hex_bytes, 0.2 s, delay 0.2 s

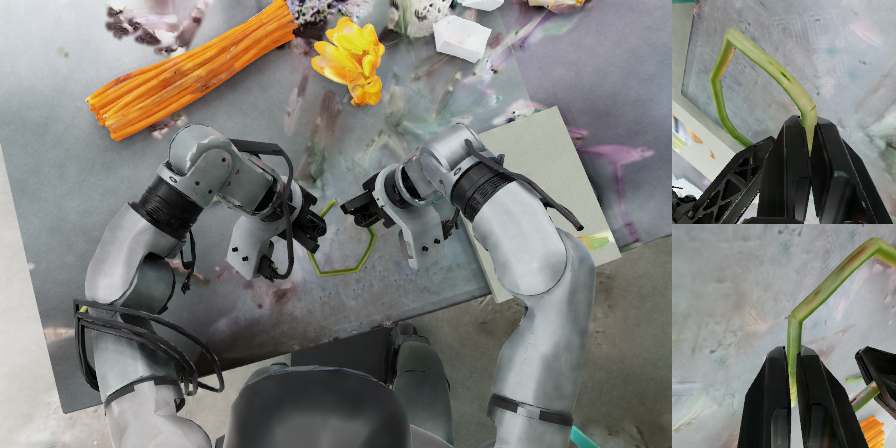R 29 812 117, -41 89 -18, -77 -45 -45, 3. L -27 802 102, 43 88 -18, -68 45 58, 3. Camera 871, -1 99 13, 100 1 0

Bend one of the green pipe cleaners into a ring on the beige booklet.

7FF8048038008057F9FFF7F88007FF7FE804802FFF
